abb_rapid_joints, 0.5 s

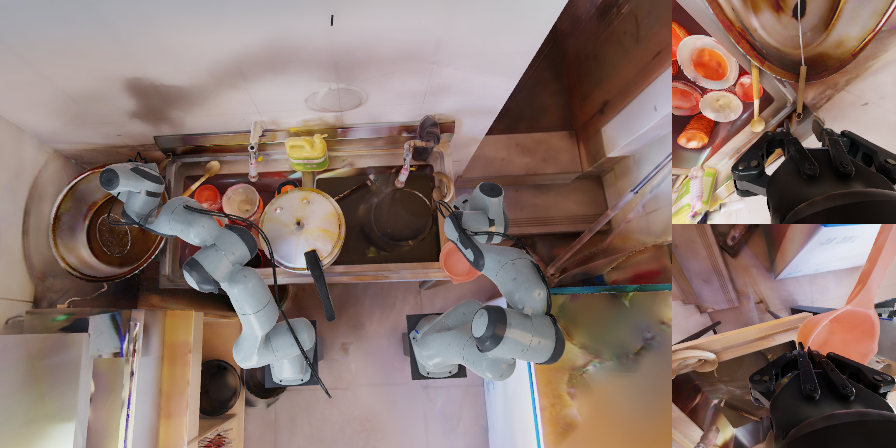R joints 36 -20 -56 -152 -20 122 -82, 312 -383 145, -28 7 -96, -94 21 29, 5. L joints 15 40 32 -83 -47 131 106, 644 741 211, 42 4 -91, 60 74 31, 44. Camera 2 0 1794, 24 4 -97, -5 -100 -6
T_ROB_R: MoveAbsJ [36.0,-19.9,-56.3,-151.7,-19.8,122.2,-81.9], vmax, fine, tool0;
T_ROB_R: g_MoveTo 4.9;
T_ROB_L: MoveAbsJ [14.6,39.9,32.2,-83.5,-46.5,131.3,105.7], vmax, fine, tool0;
T_ROB_L: g_MoveTo 44.1;

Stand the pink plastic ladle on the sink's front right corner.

T_ROB_R: MoveAbsJ [36.0,-20.0,-56.3,-151.7,-19.8,122.2,-81.9], vmax, fine, tool0;
T_ROB_R: g_MoveTo 0.0;
T_ROB_L: MoveAbsJ [16.7,43.2,31.1,-78.6,-46.8,129.0,106.9], vmax, fine, tool0;
T_ROB_L: g_MoveTo 44.8;
